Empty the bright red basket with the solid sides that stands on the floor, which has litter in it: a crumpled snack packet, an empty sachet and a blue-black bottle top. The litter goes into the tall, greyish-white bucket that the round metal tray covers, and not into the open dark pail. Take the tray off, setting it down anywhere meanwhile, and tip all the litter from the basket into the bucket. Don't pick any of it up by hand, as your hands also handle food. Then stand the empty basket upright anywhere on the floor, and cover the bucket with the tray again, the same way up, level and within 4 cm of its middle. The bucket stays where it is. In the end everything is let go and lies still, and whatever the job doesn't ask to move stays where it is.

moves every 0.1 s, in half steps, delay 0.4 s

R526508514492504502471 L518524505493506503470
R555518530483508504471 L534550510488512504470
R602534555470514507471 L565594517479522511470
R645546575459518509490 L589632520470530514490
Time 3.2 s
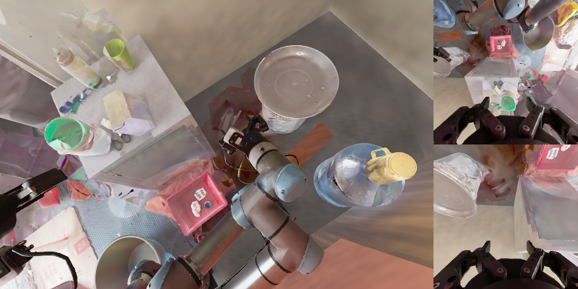C571 R488667322455552573416503446087 L398595263475587542415501447088

R674556588452522512484 L602660522466536516486
R694564594447524514500 L610680520465540518500
R703568595447526514500 L607694513465542518500
R709572596444526514500 L604702507468542517500
R710574594444526514500 L597710500469542516500
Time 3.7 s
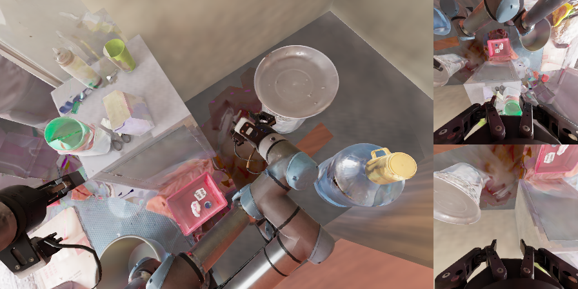C571 R500671329457560568413493451058 L407607265475590535411493455058

R712576596444526514500 L590714495470542514500
R713578594447526514500 L580718489474544512500
R711580593447526514500 L572720486475544510500
R711582593447526514500 L564724481476544508500
R711584593448528512500 L559726478477544507500
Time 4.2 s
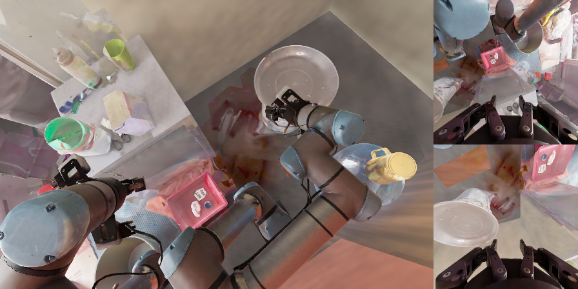C571 R530681343460574554409475468059 L422636267473593524405478478058

R709586592448528512500 L551726475477544507500
R707588592449528513500 L548726473478544505500
R707592592450528511500 L544726471478544505500
R705594591450528511500 L541728469479544503500
R691590583454526509500 L539728468479544503500
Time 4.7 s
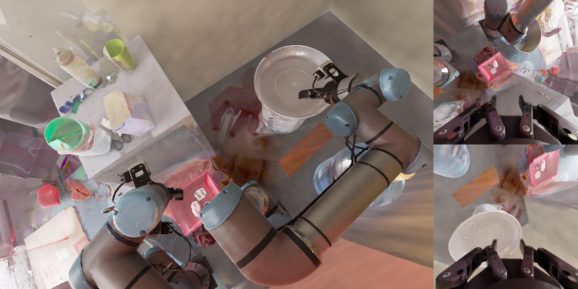C571 R562693357461584537408462489058 L433670265473595518404472503058

R675584575457526508500 L537728467479544503500
R641570561465520506500 L535728463482544503500
R612558547472518506500 L533726462482546503500
R575540531482512503500 L533726459482546503500
R548526518489508503500 L532726456482546503500
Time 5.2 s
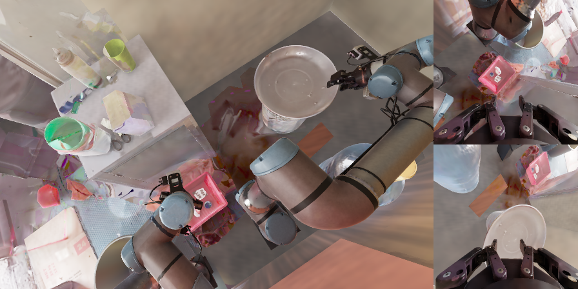C571 R592706371460589520411457513058 L439704261475596513408472528058

R525514509494504501500 L533726452481546504500
R514508504 L532724449481546504500
R508504503 L532724445479548503500
R504502500 L535722441479548503500
L532704442482546503500
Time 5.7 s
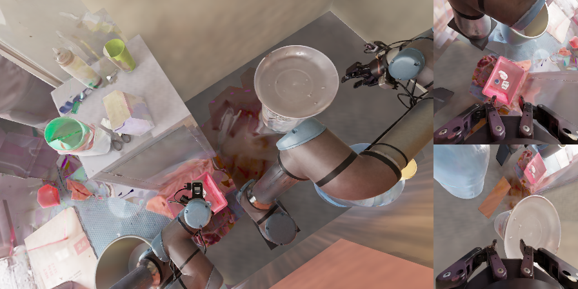C571 R605712377459590513413457524058 L445738255476597510418475551058

L530686441483544504500
L525648449487536501500
L519616458489530503500
L511576471493520500500
L506546483494512501500
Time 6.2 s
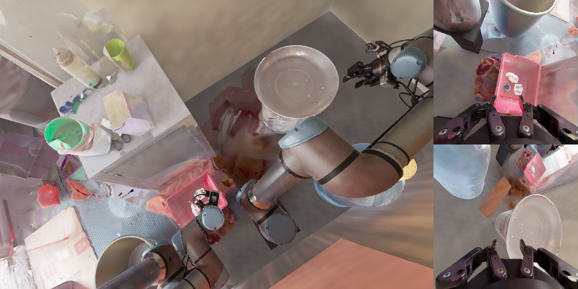C571 R606713377459590513413457524058 L450771247476597505434480572058

L504524490497508501500
L502512494
L502506497
hold
hold
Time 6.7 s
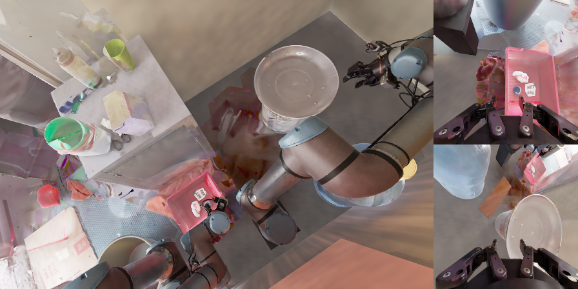C571 R606713377459590513413457524058 L452785242476597504443483580058

hold
hold
hold
R493526507503500507500 L495528504
R484552514506500513500 L493560507
